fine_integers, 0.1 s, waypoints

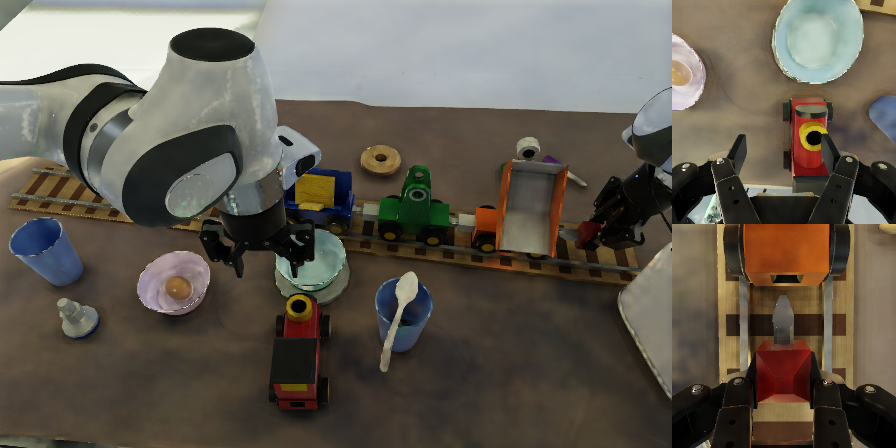R 545 -370 52, 2 30 -95, 100 -8 0, 33. L 361 145 159, 0 0 -100, 7 -100 0, 72. Camera 9 2 705, 63 8 -77, 9 -100 -3
54458,-37014,5191,-21412,-19702,-3306,3265,36136,14494,15872,31386,1079,37,7241

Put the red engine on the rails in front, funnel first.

54545,-36995,5170,-21537,-19641,-3326,10,34688,13268,14798,31419,1070,14,7178
